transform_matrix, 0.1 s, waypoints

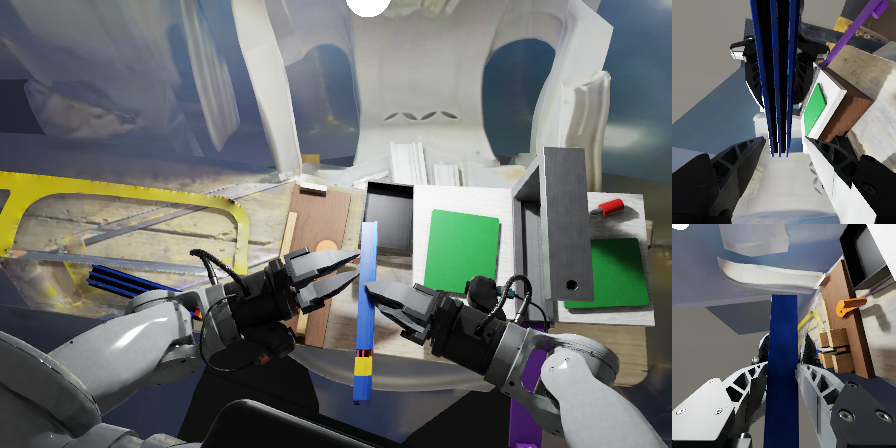R 247 32 171, 11 98 -15, -16 -13 -98, 34. L 282 75 153, 67 -74 -2, -17 -13 -98, 48. Camera 88 22 992, 27 10 -96, 35 -94 0
right matrix: 0.980 -0.163 0.113 0.247 -0.135 -0.133 0.982 0.032 -0.145 -0.978 -0.152 0.171; gripper: 0.034
left matrix: -0.723 -0.167 0.670 0.282 -0.659 -0.126 -0.742 0.075 0.208 -0.978 -0.019 0.153; gripper: 0.048

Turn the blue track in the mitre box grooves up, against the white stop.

right matrix: 0.981 -0.161 0.111 0.247 -0.133 -0.138 0.981 0.032 -0.143 -0.977 -0.157 0.171; gripper: 0.000
left matrix: -0.717 -0.165 0.677 0.289 -0.664 -0.133 -0.735 0.067 0.212 -0.977 -0.014 0.153; gripper: 0.047
